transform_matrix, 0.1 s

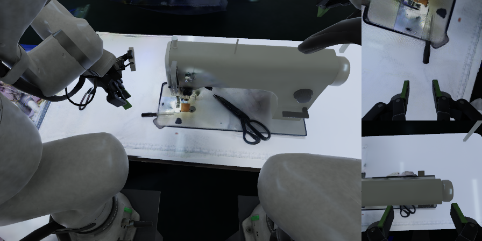R 351 -289 399, 48 -1 -88, -3 -100 0, 91. L 341 221 79, -3 -36 -93, -95 -27 13, 41. Camera -105 0 723, 51 6 -86, 6 -100 -3
right matrix: 0.876 -0.026 0.481 0.351 -0.024 -1.000 -0.010 -0.289 0.481 -0.003 -0.877 0.399; gripper: 0.091
left matrix: 0.300 -0.954 -0.030 0.341 -0.895 -0.270 -0.356 0.221 0.332 0.133 -0.934 0.079; gripper: 0.041

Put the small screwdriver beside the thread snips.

left matrix: 0.183 -0.983 0.018 0.336 -0.908 -0.176 -0.381 0.203 0.378 0.054 -0.924 0.080; gripper: 0.042
